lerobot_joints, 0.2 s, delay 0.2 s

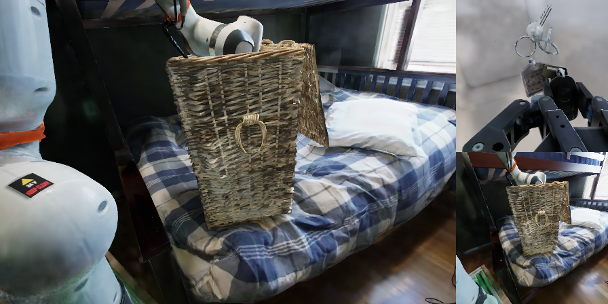R joints 15 17 -2 -110 19 117 -39, 539 194 278, -22 25 -94, -62 71 33, 31. Camera 19 -300 573, 65 60 -46, 63 -77 -10
{"j1.pos": 14.8, "j2.pos": 16.5, "j3.pos": -1.9, "j4.pos": -110.5, "j5.pos": 19.4, "j6.pos": 116.7, "j7.pos": -39.0, "grip.pos": 35}

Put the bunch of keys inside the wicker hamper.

{"j1.pos": 14.1, "j2.pos": 21.6, "j3.pos": -0.6, "j4.pos": -113.0, "j5.pos": 23.5, "j6.pos": 123.9, "j7.pos": -42.7, "grip.pos": 0}
